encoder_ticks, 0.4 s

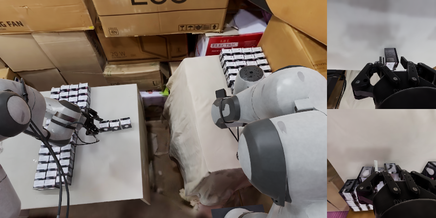R joints -131 -16 127 -150 1 159 91, 429 -389 252, -1 -21 -98, 100 -4 0, 32. L joints 18 54 -14 -115 -51 157 145, 521 269 48, 4 -50 -87, 100 9 0, 59. Camera 71 -22 1136, 43 -4 -90, -8 -100 0
561,1872,3495,339,2057,3862,3078,32,2255,2659,1885,741,1464,3832,3697,59

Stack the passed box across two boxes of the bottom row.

753,1952,3365,337,1940,3786,3228,0,2234,2504,1902,655,1511,3755,3637,60
